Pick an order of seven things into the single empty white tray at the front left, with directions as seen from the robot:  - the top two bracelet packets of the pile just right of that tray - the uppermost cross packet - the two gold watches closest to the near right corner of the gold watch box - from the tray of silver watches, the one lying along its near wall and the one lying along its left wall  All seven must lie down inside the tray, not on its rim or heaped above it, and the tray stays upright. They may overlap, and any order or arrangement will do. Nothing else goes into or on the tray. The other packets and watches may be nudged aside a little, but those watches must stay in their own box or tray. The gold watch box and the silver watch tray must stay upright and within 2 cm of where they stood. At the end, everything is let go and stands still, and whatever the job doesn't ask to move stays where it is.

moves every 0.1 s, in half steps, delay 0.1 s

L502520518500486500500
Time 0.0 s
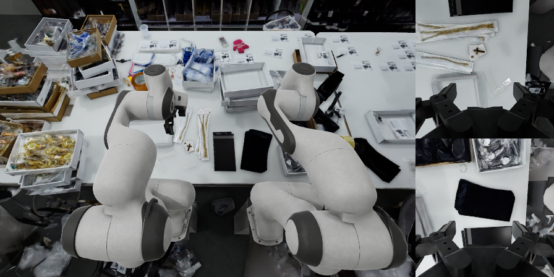C564 R575706369500600501496501400085e572622250 L461709369502600497498497400085e456621254

L501540537500472500500
L504570564499452502500
L506596582499436502500
L508612593497428500500
L509620599496424499500
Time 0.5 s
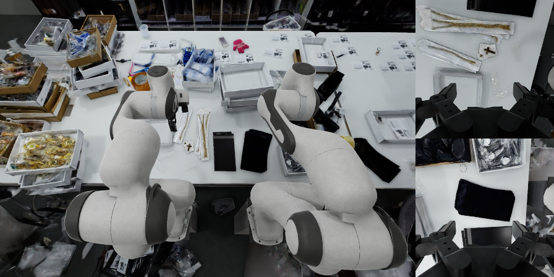C564 R575706369500600501496501400085e572622250 L461717378501600500520500402085e458618263

L508618603494422498500
L508616608496422499500
L510614612497422498500
L510616612497422498500
L509618609497422498500
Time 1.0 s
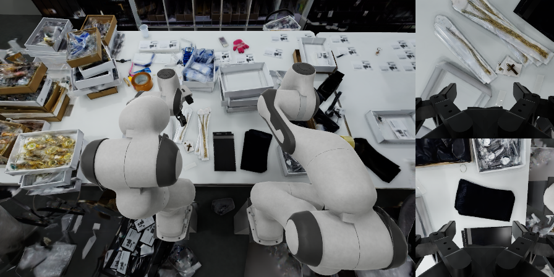C564 R575706369500600501496501400085e572622250 L462737394501600501563500422085e460614292

L507620605497422500500
L504618588497428500475
L503616573497432500475
L502608550499442502478
L499598533498448503488
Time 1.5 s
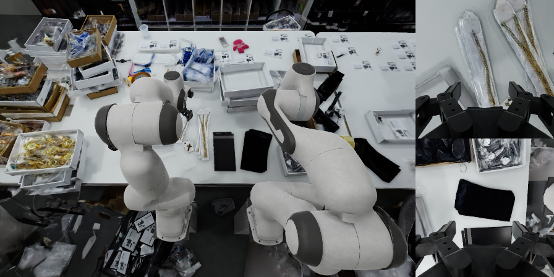C564 R575706369500600501496501400085e572622250 L464758410502600500593499462063e458620319

L496566519498466503500
L498540513499480502500
L499516512500490503500
L499506509
L498502506
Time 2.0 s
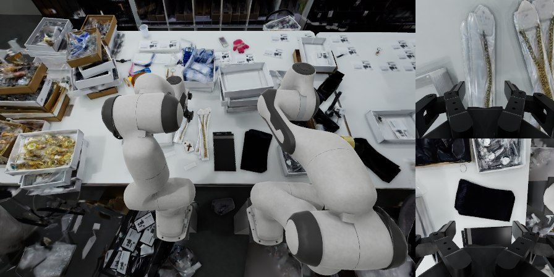C564 R575706369500600501496501400085e572622250 L463766412501600499597498476060e457624328

L498504503
L499506502
L499506502
L499506502
hold
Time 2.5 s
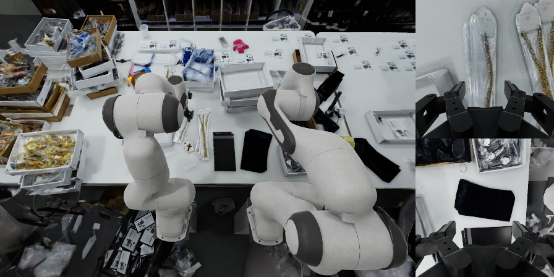C564 R575706369500600501496501400085e572622250 L463766412500600500597500477060e457624328

hold
hold
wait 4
L502516494
L502534490
L502546490
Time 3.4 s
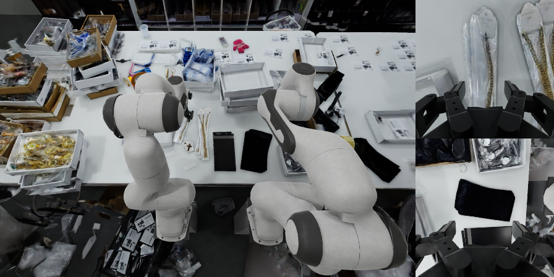C564 R575706369500600501496501400085e572622250 L463768413500600500597500477060e457625330

L502554490
L501548491
L500540493
L499524494
L500510497
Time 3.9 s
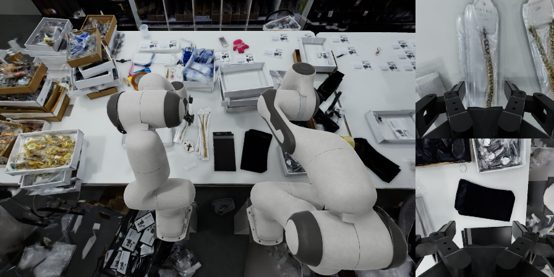C564 R575706369500600501496501400085e572622250 L464776412500600499597500476060e457628335

hold
hold
hold
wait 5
L498498499500502500460
L498498499500502500460
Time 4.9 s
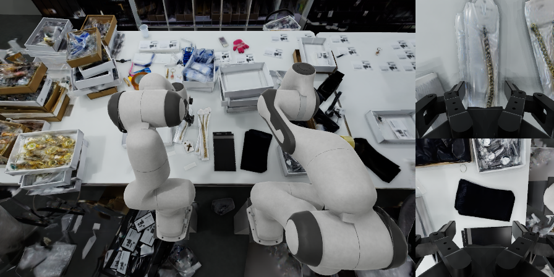C564 R575706369500600501496501400085e572622250 L463777411500600500597500477058e457629336

L498498499500502500460
L498498499500502500460
L500500497500502500460
L500500497500502500460
L500500497500500500460
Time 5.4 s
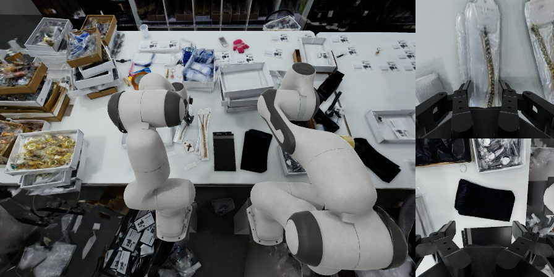C564 R575706369500600501496501400085e572622250 L463777412500600500597500476040e457628335

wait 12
L501472498
L502446501
L498402499
L493368493
L465378480497522498490
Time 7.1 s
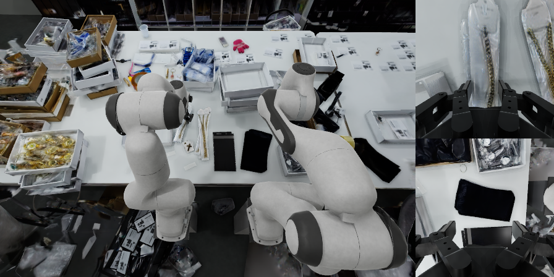C564 R575706369500600501496501400085e572622250 L463770413499600501597501476040e457626331

L440402468497542498490
L406444457495560497490
L385476449492568497461
L377494449492574497460
L378500451492576497460
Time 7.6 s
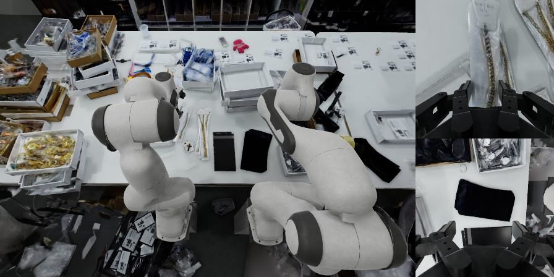C564 R575706369500600501496501400085e572622250 L446756408498600502582503443040e455619317

L383498455495578497460
L387494460495578497490
L387494463498554496490
L386496464498532496490
L398508468499514494490
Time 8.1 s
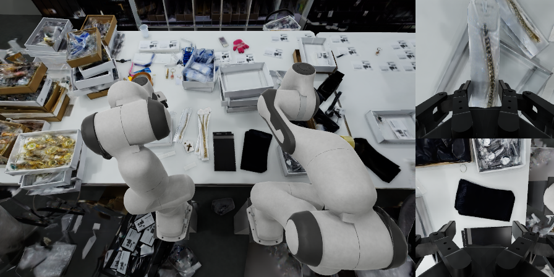C564 R575706369500600501496501400085e572622250 L422756400498600501553502415040e450619315

L412518473499506494490
L447540485
L475560497
L495580507
L502592511
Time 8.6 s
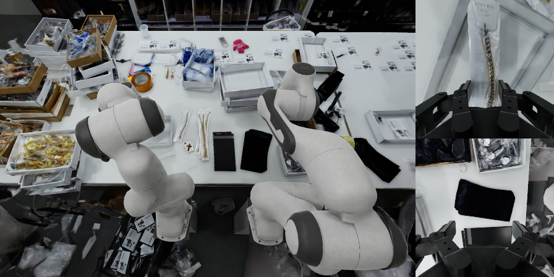C564 R575706369500600501496501400085e572622250 L411759396499600500550501414040e446619316

L504592512
L502588514
L501572516
L502558518
L501538520
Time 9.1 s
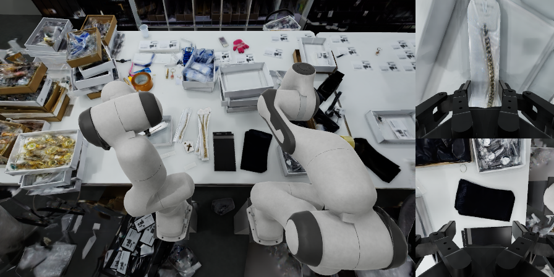C564 R575706369500600501496501400085e572622250 L411774394499600500550500413040e443624326

L500524522
L498514523
L498510523
L498510520
L498510513
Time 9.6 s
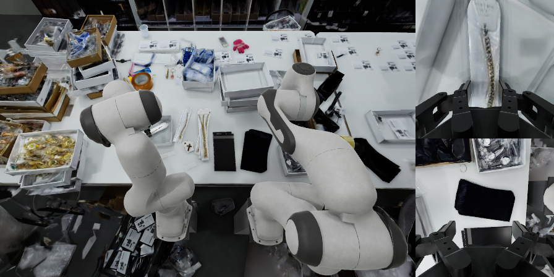C564 R575706369500600501496501400085e572622250 L411776396500600500550501414040e442626329

L498508503498500499520
L498504499498500499520
L498500496498500499520
L501496496498500499514
L502496497500500500505
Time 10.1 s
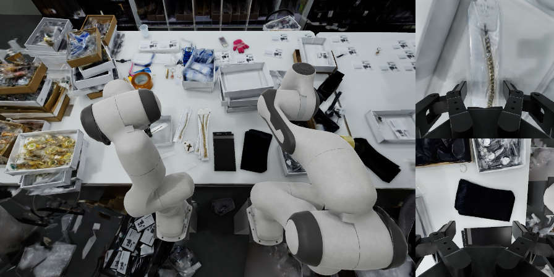C564 R575706369500600501496501400085e572622250 L411777397500600500550500414058e441627331

L502496497
L503496495
L503496495
L502496497
L502496497
L502496497
L502496497
L502496497
L503496495
L503496495
L503498495
L502498497
hold
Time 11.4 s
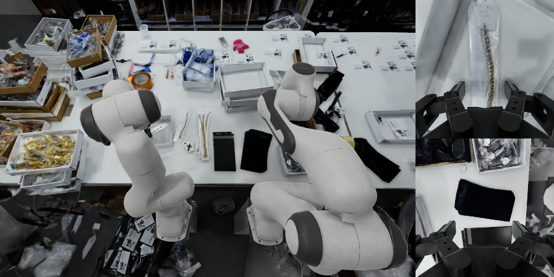C564 R575706369500600501496501400085e572622250 L411777397500600500550500414060e441627330

hold
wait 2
L500472500
L500444500
L508408503
L515384506
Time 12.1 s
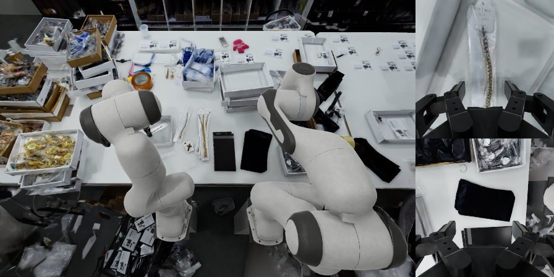C564 R575706369500600501496501400085e572622250 L411772397501600500550499413060e443625326

L552394517500482503500
L585416525500462503500
L616454532499452502500
L633484537498448503500
L637502542498446503500
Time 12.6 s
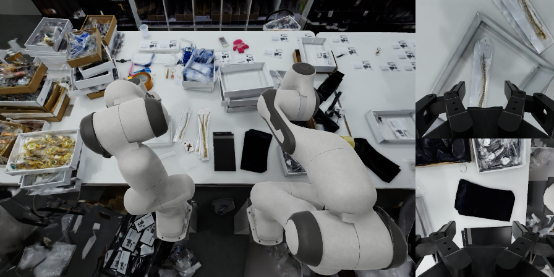C564 R575706369500600501496501400085e572622250 L428756403502600501566499425060e450619317

L634508545498444503500
L628508548498444503500
L623510554498444503500
L606528557497444505500
L592550557498442506500
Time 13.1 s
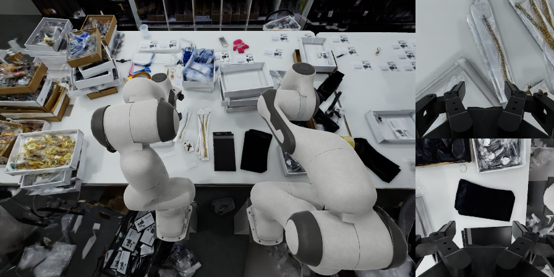C564 R575706369500600501496501400085e572622250 L453756408503600501586498449060e456619318

L557574547497450505500
L527590541499456504500
L501574537502472504500
L489554534504482505500
L484532533504490505500
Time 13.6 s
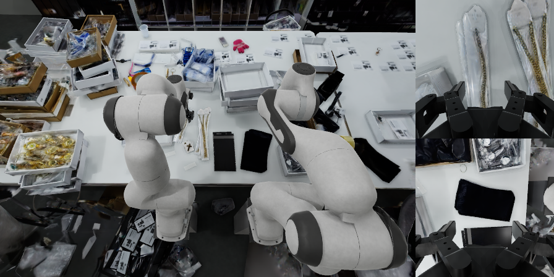C564 R575706369500600501496501400085e572622250 L464766411502600498597497474060e459623327

L487516532505494503500
L490510532507498505500
L489512529505498503500
L491514523
L494514515
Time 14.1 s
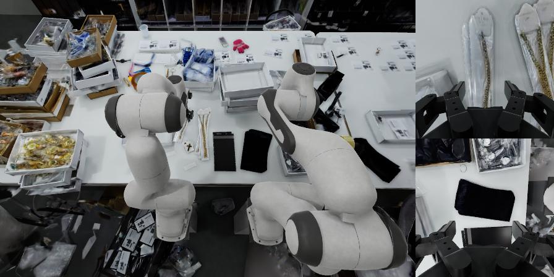C564 R575706369500600501496501400085e572622250 L463767413501600499597499476060e459625329

L497510508
L500504503
hold
L501496498
L500494497
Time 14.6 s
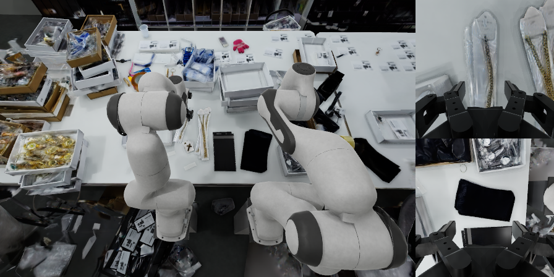C564 R575706369500600501496501400085e572622250 L463769415501600500597499476060e459626332

L500496497
L500496497
L500496497
L500496497
L500496497
L500496497
L500496497
L500496497
L501496496
L501498496
L499500494
L500500493
L500500493
L500500493
L501500496
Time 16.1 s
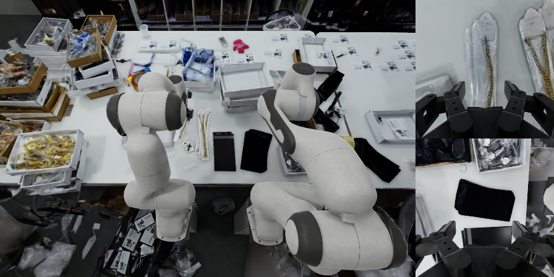C564 R575706369500600501496501400085e572622250 L463768415501600500597500476060e459626331

hold
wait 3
L502516494
L502532490
L504544491
L501552498
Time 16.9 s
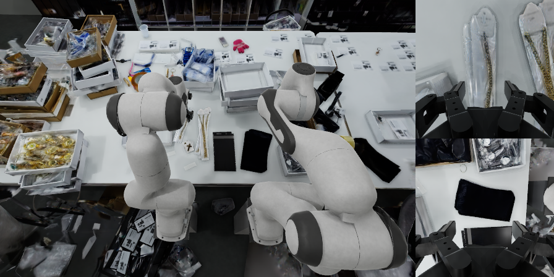C564 R575706369500600501496501400085e572622250 L463769413500600499597499476060e459626331

L501552506
L499550512
L500538514
L501528516
L500518517
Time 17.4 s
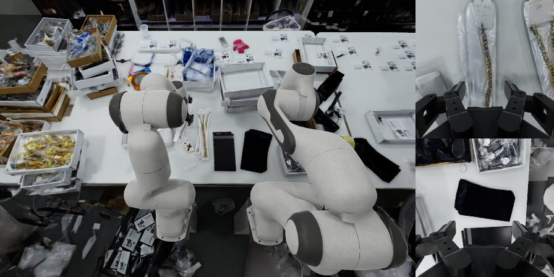C564 R575706369500600501496501400085e572622250 L463775411501600498597499476060e459628335

L500514517
L500514517
L500514517
L501514516
L501512513
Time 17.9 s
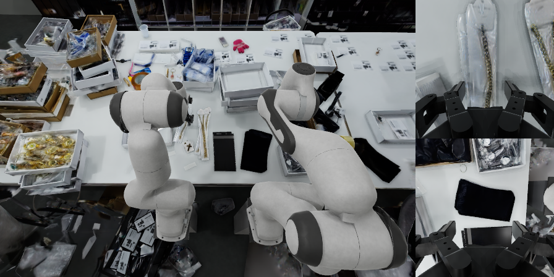C564 R575706369500600501496501400085e572622250 L463776412501600499597499476060e459628335

L500508510
L500502507
L499500504500498500460
L499498502500498500460
L501496498500498500460
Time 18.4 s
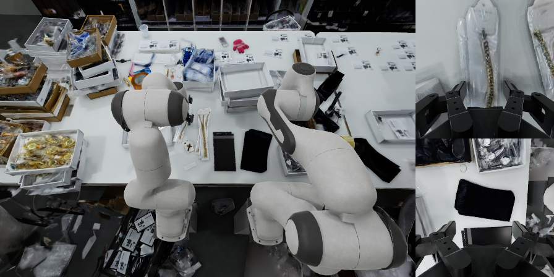C564 R575706369500600501496501400085e572622250 L463778414501600500597499476047e459630337

L501498498500500500460
L501498496500500500460
L501498496500500500460
L501498496500500500460
L501498496
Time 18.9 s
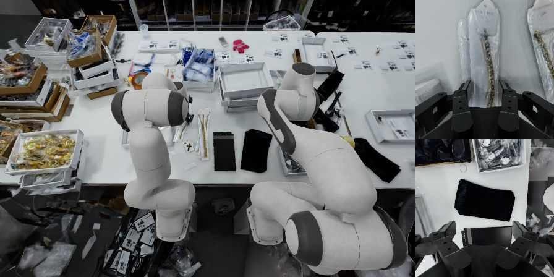C564 R575706369500600501496501400085e572622250 L463777414501600500597499477040e459630337

L501498496
L501498496
L500498497
L498498496
L498498496
L498498496
L500498497
L500498497
L500498497
L500498497
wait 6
L502474501
L503448500
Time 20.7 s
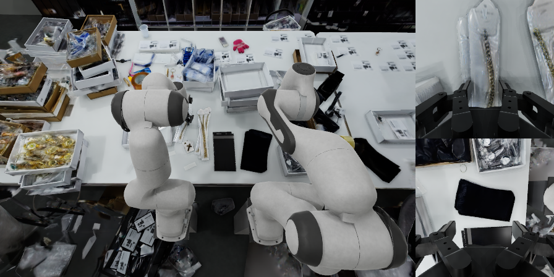C564 R575706369500600501496501400085e572622250 L463777413501600500597500477040e459628335

L501406498
L500374493
L475378480497518500490
L450394470497536500490
L416436456494556501490
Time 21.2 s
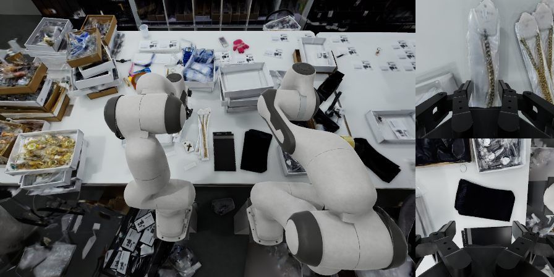C564 R575706369500600501496501400085e572622250 L461759415500600502596501471040e458623326

L390470448494568501490
L377492446493576500490
L376500448494580498490
L381500451496582499490
L384498456497582498490
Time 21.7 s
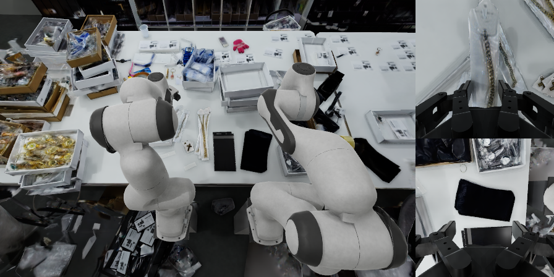C564 R575706369500600501496501400085e572622250 L441756407499600501577501436040e454619317

L388496458497564498490
L388498458500544497490
L397506462500524497490
L406516466500514497490
L439536479500508497490
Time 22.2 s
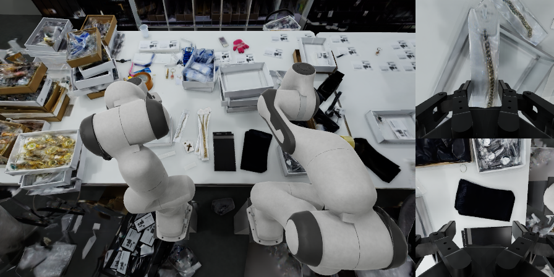C564 R575706369500600501496501400085e572622250 L419756399499600500553500415040e450619315

L467554492501506496490
L491576503
L500590510
L501592513
L501588513
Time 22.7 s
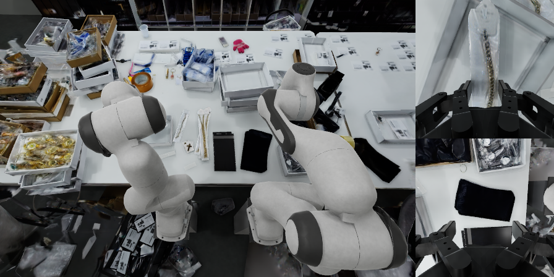C564 R575706369500600501496501400085e572622250 L413766396499600500551500414040e446621320

L500572514
L499558516
L497540518
L495524521
L495516521
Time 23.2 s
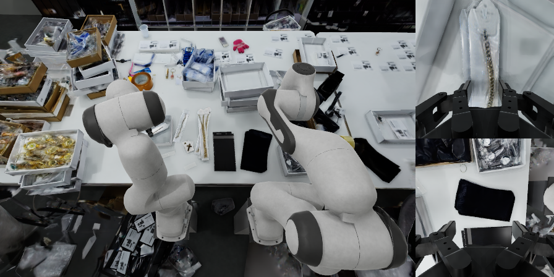C564 R575706369500600501496501400085e572622250 L414774395499600499551499414040e445625327

L495512521
L495512521
L496512519
L496512517501500498519
L496510512500500500519
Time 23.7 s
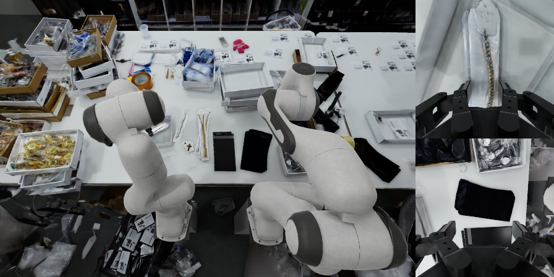C564 R575706369500600501496501400085e572622250 L414775396500600500550500414040e444625328

L498508506500500500519
L500504503500500500513
hold
hold
L500496497
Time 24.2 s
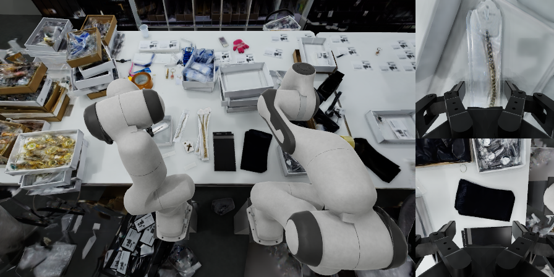C564 R575706369500600501496501400085e572622250 L413776398500600500550500414060e443627331

L500496497
L500496497
L500496497
L501496498
L501496498
L501496498
L501496498
L501496498
L501496498
L502496497
L501498496
L501500496
L502500494
L502500494
L502500494
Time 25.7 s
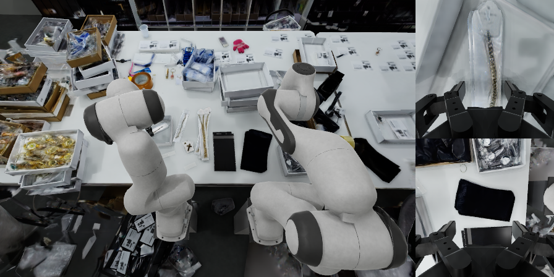C564 R575706369500600501496501400085e572622250 L413776398500600500550500414060e444627330

hold
hold
hold
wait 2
L499472502
L499444502
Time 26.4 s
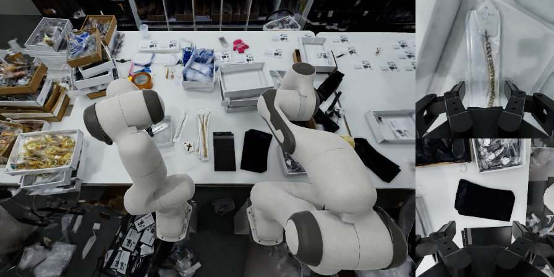C564 R575706369500600501496501400085e572622250 L413776398500600500551500414060e444625328

L508412496
L517388490
L545398478497480500500
L568418465497458500500
L596450450497442500500
